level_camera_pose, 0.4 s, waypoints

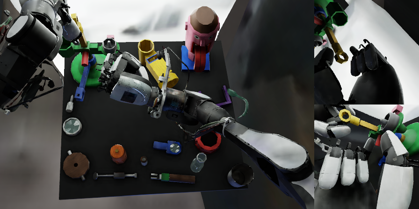R -99 710 414, -51 54 67, 84 46 28, 20, tips 42 89 60, 44 44 65, 24 70 -1, 38 69 -17, 50 68 -32. L -204 630 458, 41 89 20, -42 -2 91, 44, tips 22 -102 77, 21 -31 79, 20 -72 15, 37 -71 4, 53 -69 -8. Camera 854, 0 93 37, 100 0 0
R475678354449554567584546528020t500500500i500500500m500500500r500500500l500500500 L449658365541589520458498591044t500500500i500500500m500500500r500500500l500500500

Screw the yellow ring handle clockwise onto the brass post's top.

R476677354448553567584547528025t500499500i500501500 L451658364529592528435498576050t500501500i500499500
